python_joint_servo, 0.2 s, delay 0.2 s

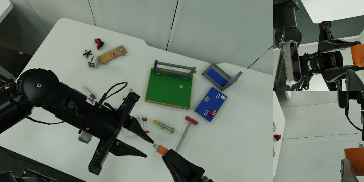R joints 31 60 -16 -38 -47 -60, 203 -63 326, 51 86 2, 3 -4 100, 27. L joints -28 82 -68 -59 66 -85, 207 -1 356, -9 -85 -52, 98 -17 11, 24. Camera 164 -1 733, 38 13 -92, 31 -95 0
right.servo_j([0.534, 1.044, -0.287, -0.668, -0.818, -1.055])
right.gripper.move(0.027)
left.servo_j([-0.483, 1.427, -1.193, -1.037, 1.147, -1.492])
left.gripper.move(0.024)

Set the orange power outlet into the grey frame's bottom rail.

right.servo_j([0.538, 1.226, -0.429, -0.497, -0.811, -0.967])
right.gripper.move(0.000)
left.servo_j([-0.428, 1.351, -1.128, -0.962, 1.140, -1.348])
